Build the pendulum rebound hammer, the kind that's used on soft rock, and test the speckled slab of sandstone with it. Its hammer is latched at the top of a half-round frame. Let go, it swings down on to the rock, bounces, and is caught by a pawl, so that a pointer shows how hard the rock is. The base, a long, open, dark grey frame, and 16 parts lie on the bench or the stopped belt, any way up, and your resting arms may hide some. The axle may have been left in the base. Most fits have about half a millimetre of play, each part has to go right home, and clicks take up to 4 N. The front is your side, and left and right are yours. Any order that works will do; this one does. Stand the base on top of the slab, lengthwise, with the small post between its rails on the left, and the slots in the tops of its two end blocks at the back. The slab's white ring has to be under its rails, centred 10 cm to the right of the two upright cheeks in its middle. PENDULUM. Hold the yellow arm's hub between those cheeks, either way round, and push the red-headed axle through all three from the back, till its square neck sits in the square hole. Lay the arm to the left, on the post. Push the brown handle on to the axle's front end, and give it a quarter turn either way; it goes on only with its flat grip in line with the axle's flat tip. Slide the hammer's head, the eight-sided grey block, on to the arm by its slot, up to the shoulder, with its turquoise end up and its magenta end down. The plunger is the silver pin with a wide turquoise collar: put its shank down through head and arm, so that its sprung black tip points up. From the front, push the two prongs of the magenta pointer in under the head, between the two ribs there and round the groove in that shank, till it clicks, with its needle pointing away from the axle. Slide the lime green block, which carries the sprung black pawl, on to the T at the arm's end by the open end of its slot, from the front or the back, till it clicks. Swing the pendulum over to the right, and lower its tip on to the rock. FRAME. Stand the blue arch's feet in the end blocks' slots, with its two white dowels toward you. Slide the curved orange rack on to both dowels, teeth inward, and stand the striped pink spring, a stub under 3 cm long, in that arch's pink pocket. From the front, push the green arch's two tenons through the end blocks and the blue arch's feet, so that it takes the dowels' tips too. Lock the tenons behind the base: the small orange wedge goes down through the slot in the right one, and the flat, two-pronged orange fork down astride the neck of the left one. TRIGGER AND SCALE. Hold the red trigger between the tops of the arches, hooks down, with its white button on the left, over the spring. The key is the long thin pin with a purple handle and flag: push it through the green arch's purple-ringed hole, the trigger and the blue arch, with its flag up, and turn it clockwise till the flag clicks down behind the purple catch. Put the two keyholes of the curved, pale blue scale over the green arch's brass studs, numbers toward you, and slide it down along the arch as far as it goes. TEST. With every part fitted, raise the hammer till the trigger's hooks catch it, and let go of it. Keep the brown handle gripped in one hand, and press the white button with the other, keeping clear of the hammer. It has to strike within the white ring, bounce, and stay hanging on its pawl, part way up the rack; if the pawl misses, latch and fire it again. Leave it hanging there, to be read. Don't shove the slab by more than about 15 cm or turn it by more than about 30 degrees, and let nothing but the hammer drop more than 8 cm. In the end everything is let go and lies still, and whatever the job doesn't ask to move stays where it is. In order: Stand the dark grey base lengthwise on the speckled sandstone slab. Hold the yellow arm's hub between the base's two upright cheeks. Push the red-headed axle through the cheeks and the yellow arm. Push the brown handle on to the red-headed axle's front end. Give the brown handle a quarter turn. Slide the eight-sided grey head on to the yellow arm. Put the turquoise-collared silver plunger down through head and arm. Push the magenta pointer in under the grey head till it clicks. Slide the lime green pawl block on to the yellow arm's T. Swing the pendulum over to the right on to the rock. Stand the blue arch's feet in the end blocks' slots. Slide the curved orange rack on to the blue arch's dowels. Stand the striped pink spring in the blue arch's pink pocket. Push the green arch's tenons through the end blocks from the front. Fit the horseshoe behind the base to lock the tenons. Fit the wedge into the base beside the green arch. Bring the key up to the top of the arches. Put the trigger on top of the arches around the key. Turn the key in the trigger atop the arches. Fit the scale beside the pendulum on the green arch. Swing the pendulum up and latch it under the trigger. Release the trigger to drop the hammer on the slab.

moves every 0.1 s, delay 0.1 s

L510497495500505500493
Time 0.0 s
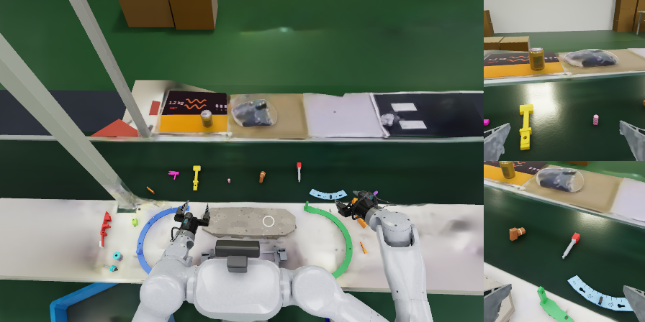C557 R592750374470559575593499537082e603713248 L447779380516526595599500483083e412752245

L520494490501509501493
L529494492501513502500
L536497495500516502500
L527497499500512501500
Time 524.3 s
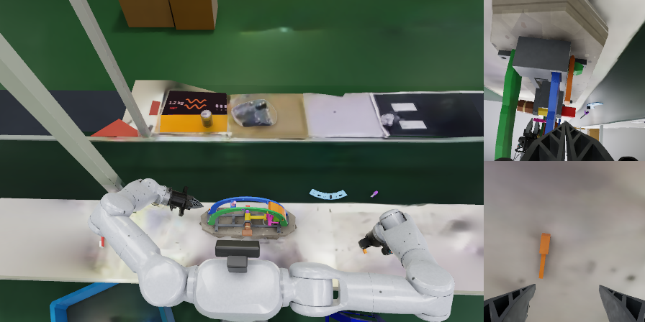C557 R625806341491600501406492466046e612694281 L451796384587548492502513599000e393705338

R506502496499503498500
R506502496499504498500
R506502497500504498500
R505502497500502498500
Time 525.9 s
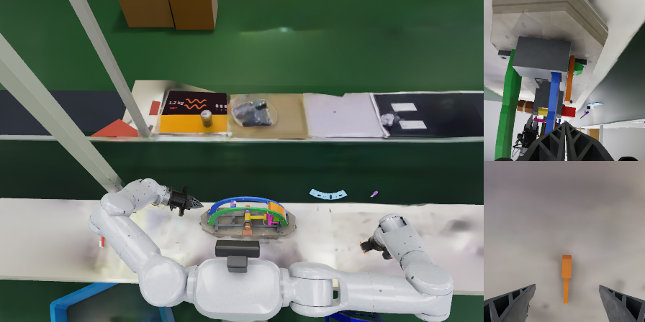C557 R630810338499600500403500477046e612695281 L451796384587548492502513599000e393705338

hold
hold
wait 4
R500506500499501499480
R500510500499501499480
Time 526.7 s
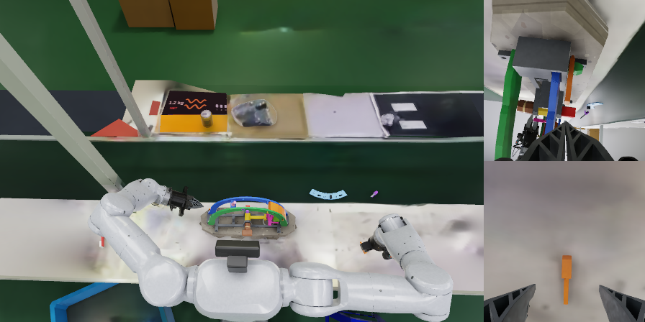C557 R631811338500600500403500477038e612696282 L451796384587548492502513599000e393705338

R499510501500500500488
R500509500
R500510499
R500510499499501500500
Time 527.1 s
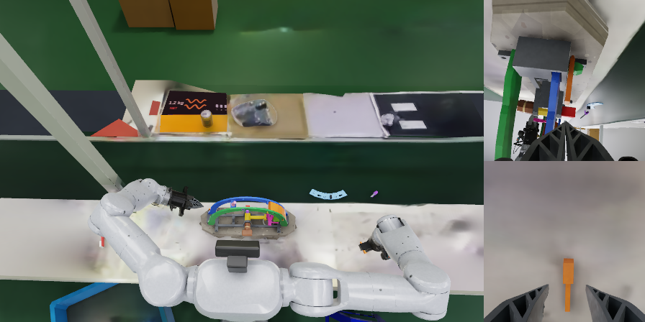C557 R630815339500600500403500477027e613699283 L451796384587548492502513599000e393705338

R500509499
R500508500
R500507500
R500506500
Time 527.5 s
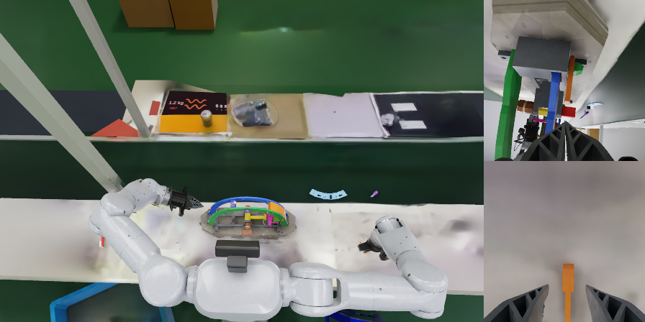C557 R630818339500600499402500478027e613701283 L451796384587548492502513599000e393705338

R500505499
R500505499
R500506499
R500506499
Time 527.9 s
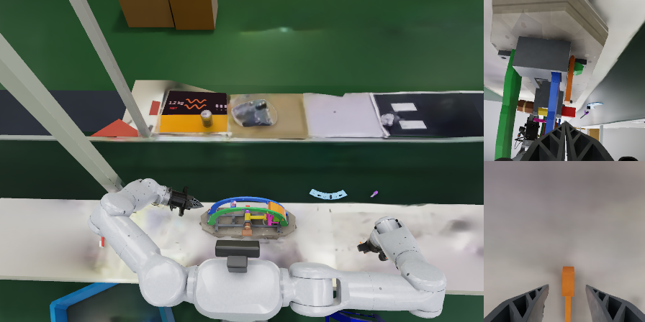C557 R630820339500600499402500478027e613703284 L451796384587548492502513599000e393705338

R500506499
R500506499
R500504499
R500504499
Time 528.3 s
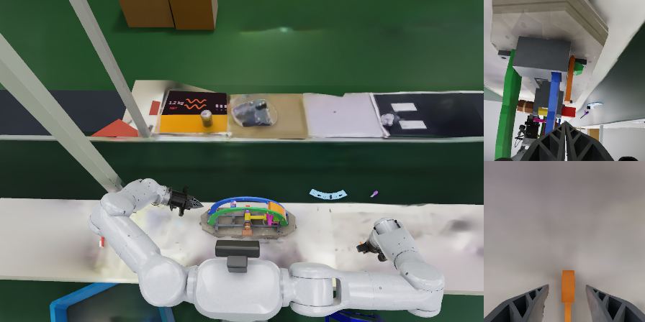C557 R630822339500600499402500478027e613704284 L451796384587548492502513599000e393705338

R500505500
R500506499
R500505499
R500503499
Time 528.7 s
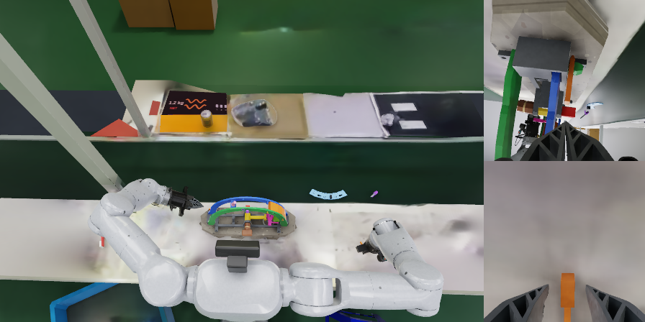C557 R630823338500600499402500478027e613705285 L451796384587548492502513599000e393705338

R500502500499500500473
R500501499499500500473
R500500501500500500486
R500500501501500500492
